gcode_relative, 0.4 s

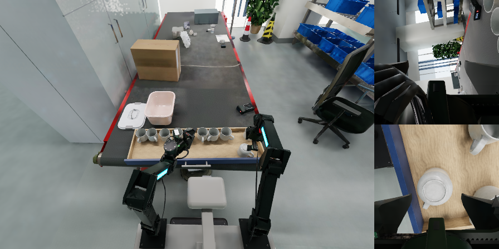R 453 -316 124, 3 11 -99, 98 -17 1, 86. L 433 35 274, 74 -67 2, 13 12 -98, 87. Camera -66 53 959, 64 3 -77, 1 -100 -3

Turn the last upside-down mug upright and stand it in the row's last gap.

T1 G91 G1 X-0.9 Y0.4 Z-8.9 A0.0 B0.0 C0.0 S85.1
T2 G91 G1 X0.2 Y0.0 Z-0.3 A0.0 B0.0 C0.0 S88.0
